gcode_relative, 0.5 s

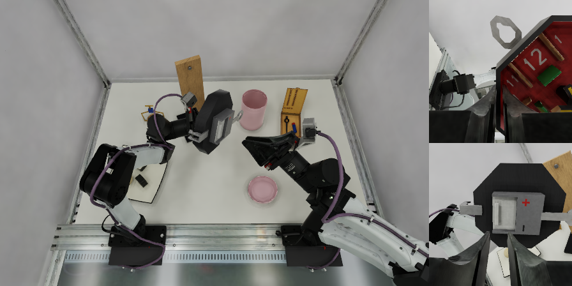R 171 -73 396, 61 71 35, 75 -39 -53, 19. L 272 13 288, 11 -97 19, -15 17 97, 5. Camera -160 2 970, 49 3 -87, 0 -100 -3

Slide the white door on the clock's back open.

T1 G91 G1 X1.8 Y-0.7 Z-0.4 A0.0 B-0.1 C-0.8 S18.6
T2 G91 G1 X0.0 Y-0.4 Z0.4 A0.1 B-0.2 C-0.2 S0.0
